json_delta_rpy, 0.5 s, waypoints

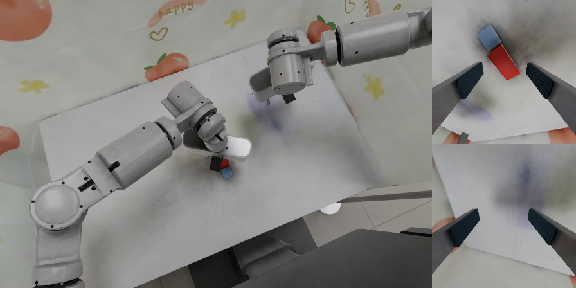R 451 -240 84, 0 -24 -97, -1 97 -24, 79. L 356 -2 48, 0 -8 -100, 57 82 -6, 69. Camera 216 73 833, 22 -9 -97, -39 -92 0

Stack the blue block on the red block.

{"left": {"position": {"x": -23.3, "y": 1.2, "z": 14.3}, "rotation": {"roll": 2.3, "pitch": 1.2, "yaw": 34.9}, "grip": 0.53}}
